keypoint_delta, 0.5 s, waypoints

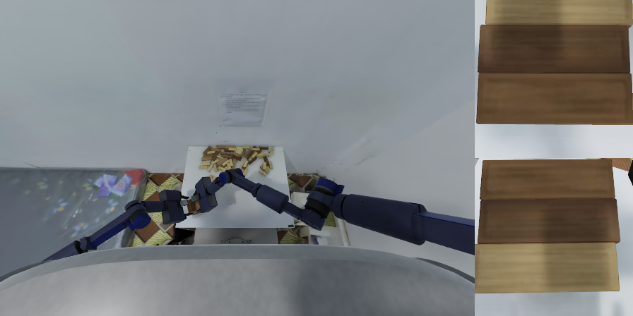R -207 856 170, -55 81 -19, -32 0 95, 82. L -251 860 152, 47 87 17, 35 0 -94, 82. Base. Head 0 63. Camera 964, 1 89 45, 100 -1 0

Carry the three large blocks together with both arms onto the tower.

R536448513501500497498499505 L494451498501500496498500505 B500500500
